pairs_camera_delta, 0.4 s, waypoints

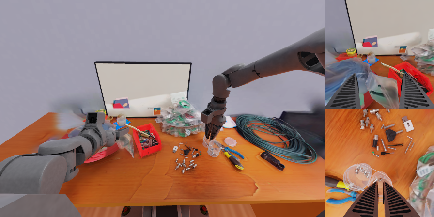R 266 168 749, -1 86 50, -58 -41 70, 14. L -230 100 627, 0 -3 100, 100 0 0, 119. Base. Camera 575, 1 -86 -50

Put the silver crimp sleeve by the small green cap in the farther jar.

R: position x=-1 y=-3 z=-5 rotation rx=-0.4 ry=-1.4 rz=-0.8 grip=-5 | L: position x=+0 y=+0 z=+0 | base forward=+0 left=+0 turn_left=+0.0
